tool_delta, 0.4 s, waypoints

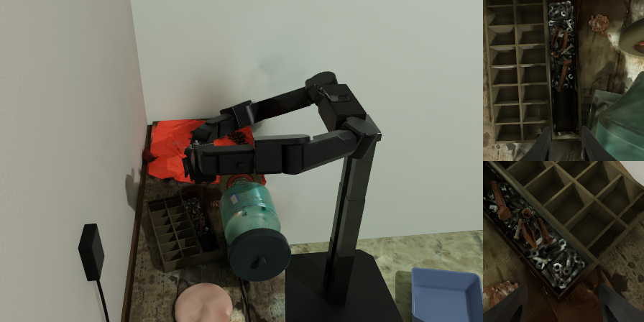R -192 1052 1429, -25 77 -58, -91 2 41, 57. L -132 915 1205, -12 93 35, 95 0 32, 24. Camera 1177, 0 56 83, 100 0 0

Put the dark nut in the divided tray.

R507505484500502500503 L500500500500500500501
